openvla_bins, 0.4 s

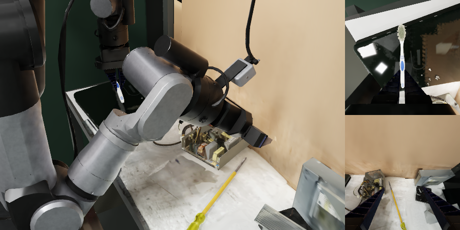R 162 24 821, 68 21 70, 56 48 -68, 103. L -173 -88 1264, 0 82 57, 96 -16 23, 12. Camera 716, 0 -82 -57

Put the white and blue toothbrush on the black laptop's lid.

128 128 128 128 128 128 255 128 133 133 128 128 128 0
